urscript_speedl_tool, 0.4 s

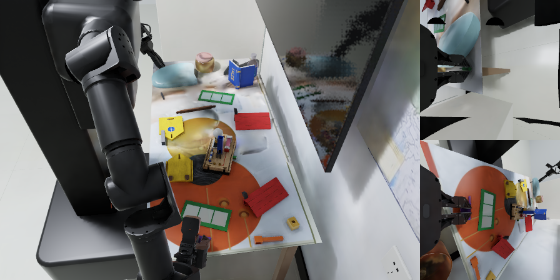R -33 1012 524, 11 71 69, 99 0 -16, 13. L -275 1010 1589, 50 87 1, -3 0 100, 12. Camera 1032, 0 71 70, 100 0 0

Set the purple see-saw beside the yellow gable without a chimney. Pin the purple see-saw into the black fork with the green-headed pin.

speedl(in_tool([0.003, -0.001, 0.000, 0.00, 0.00, 0.00]), a=5) # right
rq_move(255) # right
speedl(in_tool([-0.001, -0.002, -0.001, -0.01, 0.00, -0.01]), a=5) # left
rq_move(255) # left
